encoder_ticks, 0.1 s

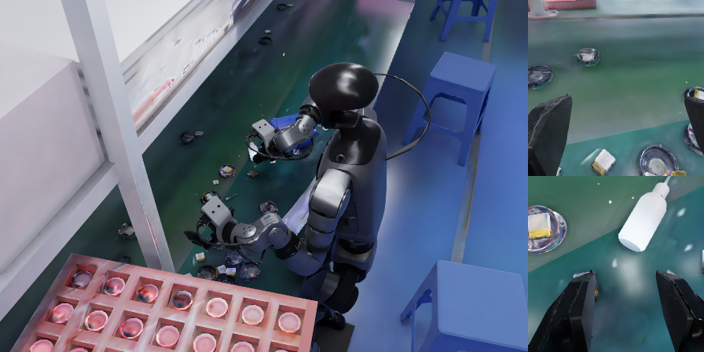R joints -60 -54 78 -33 112 -24 -92, 276 -141 52, 55 -27 -79, -45 -89 -1, 43. L joints -16 15 34 -50 14 76 -57, 297 215 132, 92 -25 -32, -23 -97 8, 80. Camera -136 872 1047, 26 -66 -70, -93 -37 0
1361,1435,2931,1668,3327,1773,1006,43,1870,2219,2434,1482,2208,2908,1401,80

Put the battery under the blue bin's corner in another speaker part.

1218,1392,3259,1543,3308,1463,1002,42,1870,2219,2434,1482,2208,2908,1401,80
